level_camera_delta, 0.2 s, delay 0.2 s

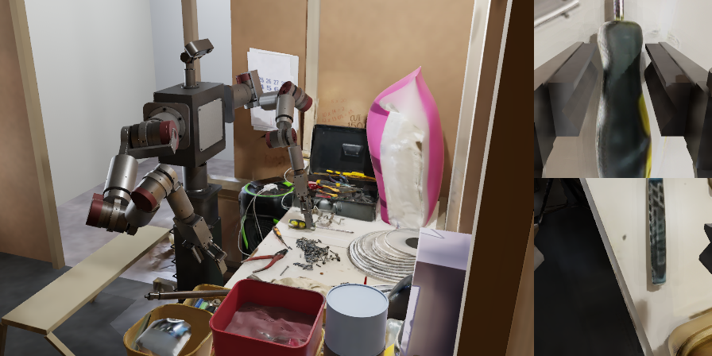R -157 738 1280, 27 91 32, 76 0 -64, 81. L 168 849 1813, 21 96 -18, -23 -13 -96, 27. Camera 881, 0 34 94, 100 0 0

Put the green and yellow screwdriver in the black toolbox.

R500500500500500500501 L501442503500500500473
